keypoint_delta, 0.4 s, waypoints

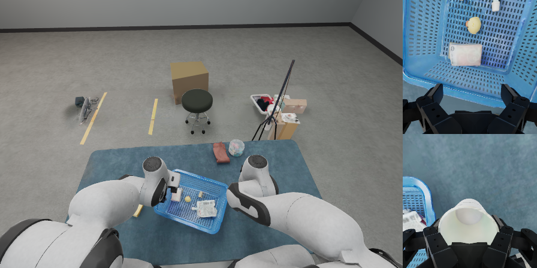R 206 931 377, 0 100 0, 95 0 -32, 65. L -179 951 419, 1 99 12, -12 12 -99, 85. Camera 1082, 0 77 64, 100 0 0

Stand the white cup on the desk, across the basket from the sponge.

R527544508495501501503501499 L535523503503503501498497510
